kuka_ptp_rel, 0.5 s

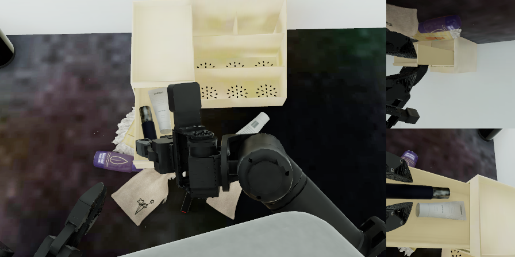R joints -20 -13 41 -106 -84 49 -59, 407 86 90, 44 38 -81, 23 -92 -31, 34. L joints 43 33 -5 -108 104 11 -35, 300 185 117, 87 -49 -1, 1 0 100, 23. Camera 147 8 883, 34 -1 -94, -2 -100 0

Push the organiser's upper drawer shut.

R: PTP_REL {A1 1.38, A2 -1.63, A3 -0.88, A4 -5.29, A5 -1.32, A6 -0.35, A7 -2.60}
R: GRIP(34.2)
L: GRIP(23.9)
